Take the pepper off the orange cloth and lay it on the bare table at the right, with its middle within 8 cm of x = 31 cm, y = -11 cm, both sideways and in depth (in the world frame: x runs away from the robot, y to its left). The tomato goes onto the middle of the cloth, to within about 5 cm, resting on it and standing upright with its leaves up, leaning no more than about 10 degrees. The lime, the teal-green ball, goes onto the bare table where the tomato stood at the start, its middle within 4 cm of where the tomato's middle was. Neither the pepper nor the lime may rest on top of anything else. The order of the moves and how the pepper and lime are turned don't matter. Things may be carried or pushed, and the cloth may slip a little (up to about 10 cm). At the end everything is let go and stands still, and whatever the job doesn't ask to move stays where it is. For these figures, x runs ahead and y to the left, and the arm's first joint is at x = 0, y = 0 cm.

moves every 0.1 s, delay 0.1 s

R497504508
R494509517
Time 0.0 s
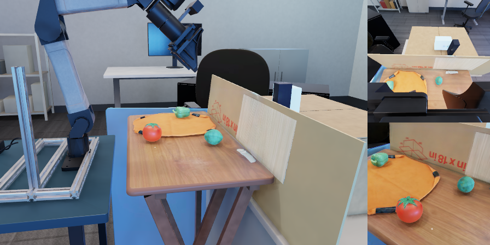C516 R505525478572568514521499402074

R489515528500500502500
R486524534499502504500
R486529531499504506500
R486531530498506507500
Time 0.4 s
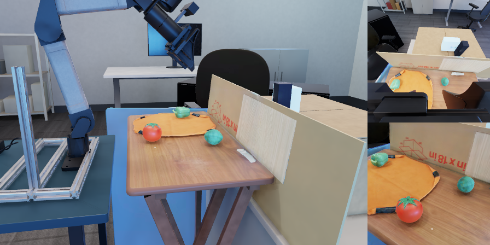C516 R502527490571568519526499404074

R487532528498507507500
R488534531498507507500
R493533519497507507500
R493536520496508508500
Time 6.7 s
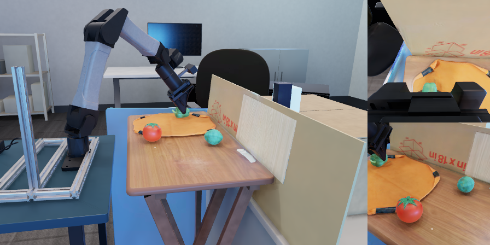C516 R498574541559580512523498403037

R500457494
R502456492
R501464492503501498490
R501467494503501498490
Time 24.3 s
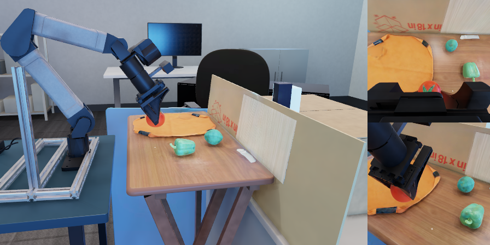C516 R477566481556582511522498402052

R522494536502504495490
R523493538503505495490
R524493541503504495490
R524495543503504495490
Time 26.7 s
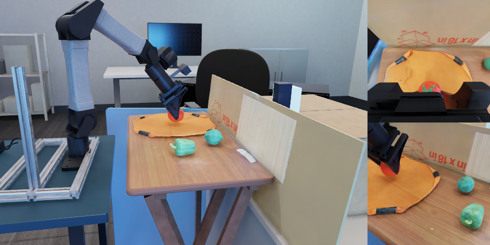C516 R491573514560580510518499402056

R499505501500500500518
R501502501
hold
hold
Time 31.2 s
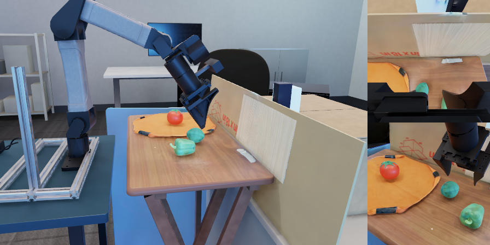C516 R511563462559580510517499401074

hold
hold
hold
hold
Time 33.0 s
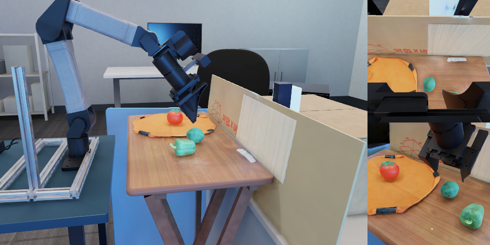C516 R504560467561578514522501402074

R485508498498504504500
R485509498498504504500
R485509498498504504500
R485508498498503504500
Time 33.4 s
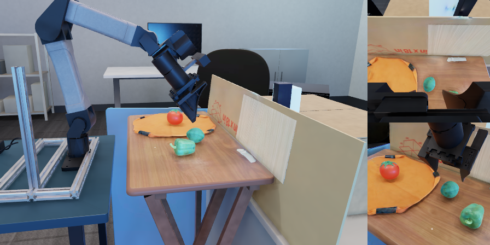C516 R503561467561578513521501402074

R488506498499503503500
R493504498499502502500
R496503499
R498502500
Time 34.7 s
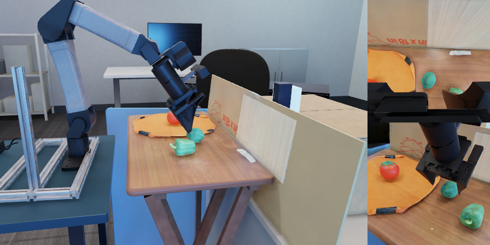C516 R502571466555583513524499403074

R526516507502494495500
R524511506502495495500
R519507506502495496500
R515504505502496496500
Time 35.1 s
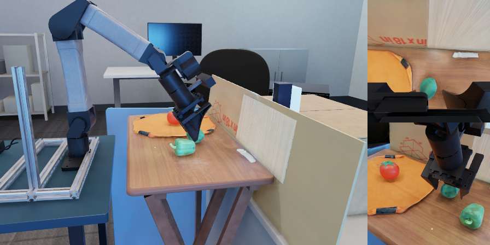C516 R506575466556582513524499403074

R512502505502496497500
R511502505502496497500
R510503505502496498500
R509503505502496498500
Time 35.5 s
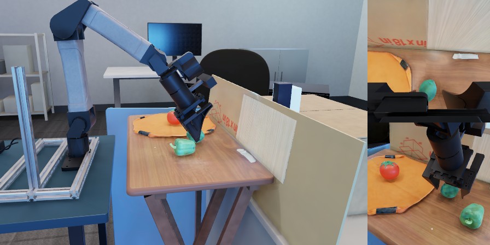C516 R507575467557581514525499403074

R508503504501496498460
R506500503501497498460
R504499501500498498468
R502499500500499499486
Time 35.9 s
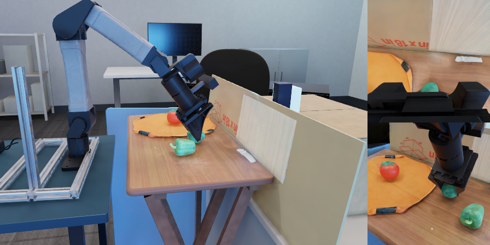C516 R509576468558580517528500404043

R501500500500500500486
R500500499500501501486
R500495499
R500489499
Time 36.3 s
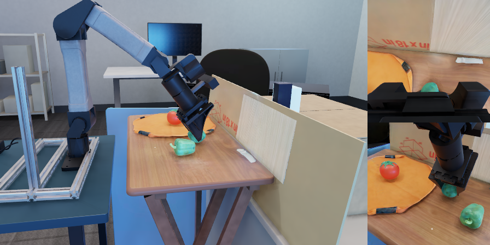C516 R509576468558580517528500404043

R498479499
R496471499
R492471499
R487473499
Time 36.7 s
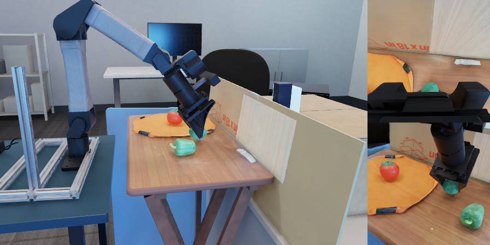C516 R510572468557580517528500404043

R487479499
R489484500
R493487500
R495487500
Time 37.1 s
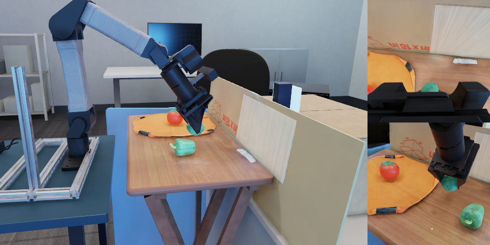C516 R508570468557581517528500404043

R496487500
R496487500
R498488500
R499491500
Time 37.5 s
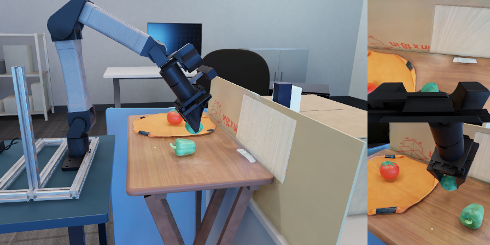C516 R507568468557580517528500404043

R500496500
R499501499
R499502499
R499502499
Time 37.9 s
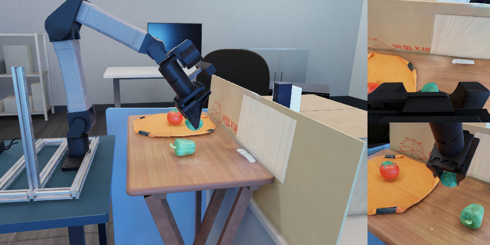C516 R507566468557580517529500404043

hold
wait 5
R491500500
R481500500
R467499501500502500490
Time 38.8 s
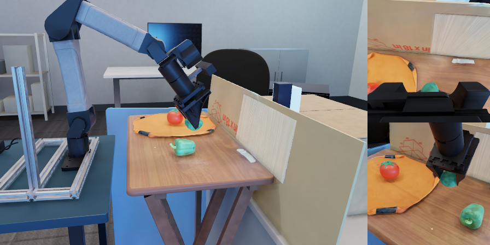C516 R506566468558579517528500404043

R455502501500504501490
R455504501500505503490
R454508500499506504490
R453510499499506504490
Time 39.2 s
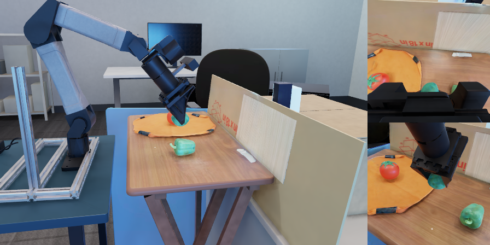C516 R494563470561577516526500403043

R452513498499506505490
R456518497499506505490
R464522497499506505490
R469525497499505506490
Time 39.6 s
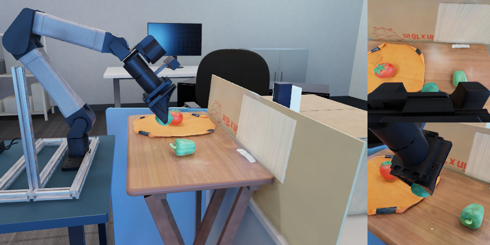C516 R481564470563577513522499402043

R477522497499504506490
R484520497499503504490
R489520497499502503490
R491520498499501503490
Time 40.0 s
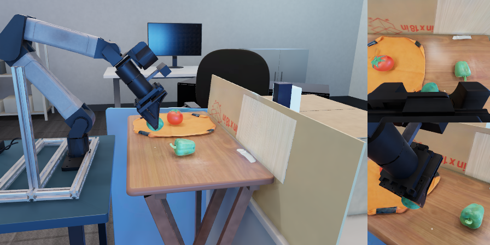C516 R476569470560579512519500402043

R494517498
R498514499
R500510499
R502510500
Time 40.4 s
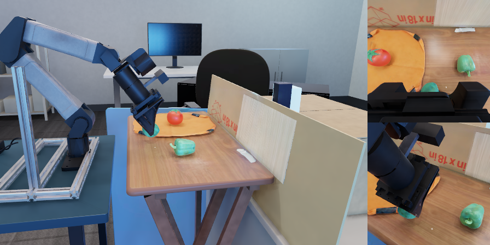C516 R473573469558581511519500402043

R503510500
R503511500
R502509499
R503506500
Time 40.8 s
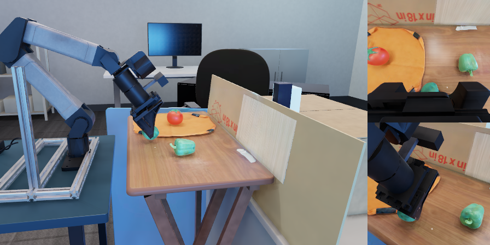C516 R473575470558581511519500402043

R503504500
R503504499
R502504499500501499524
R502505499500501499524
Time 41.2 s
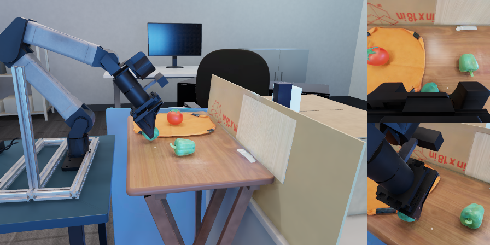C516 R473575470559580511519500402046

R502504499500501499520
R501503499
hold
hold
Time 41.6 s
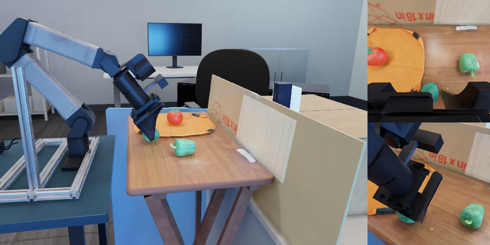C516 R474576470559580511518500402067

hold
hold
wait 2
R496493499500500501508
R493486499500500501508
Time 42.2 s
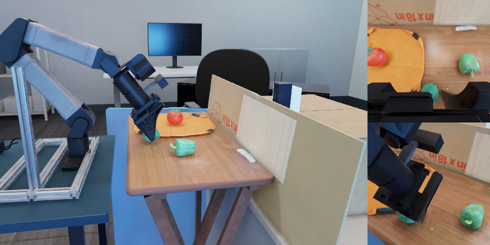C516 R474576470560579511518499402070

R486470498
R482455497
R481445497
R478446496
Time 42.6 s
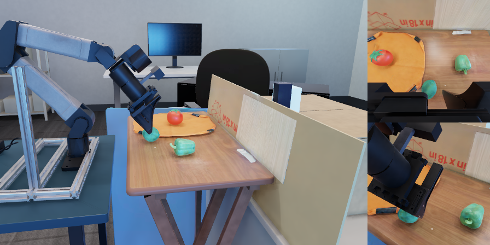C516 R472564469563577511518499402074

R476461496499499506500
R476474496499499507500
R479488497499499508500
R484495498499499506500
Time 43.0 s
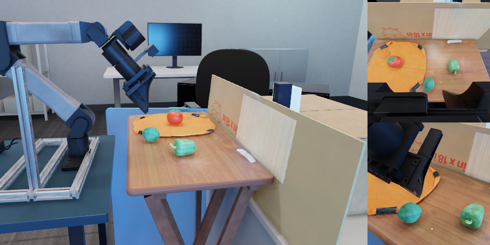C516 R469553469562577511518499402074

R489497499499499505500
R492495499500499503500
R494494499
R495494500
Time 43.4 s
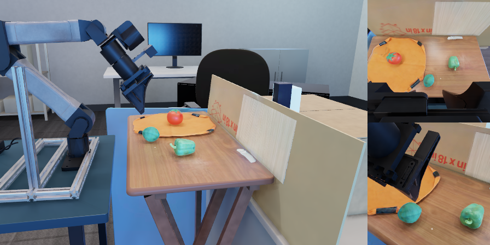C516 R466554468560579510518499402074

R497494501
R498497501
hold
hold
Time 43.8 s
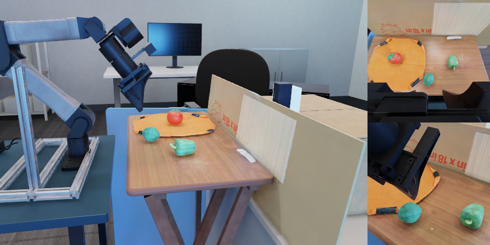C516 R466553468560580510518499402074

hold
hold
hold
hold
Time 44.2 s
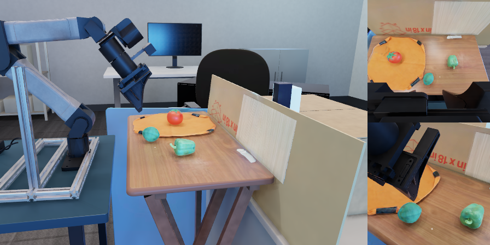C516 R466553468559580510518499402074

hold
hold
hold
hold
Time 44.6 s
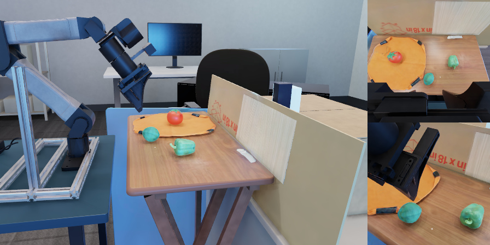C516 R466553468559580511518500402074

hold
hold
hold
hold
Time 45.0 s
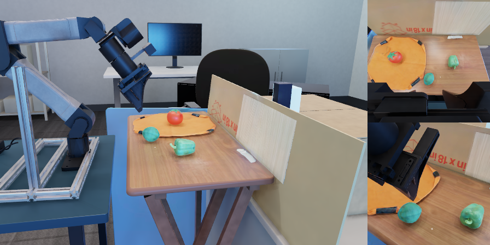C516 R466553468559580511519500402074

hold
hold
hold
hold
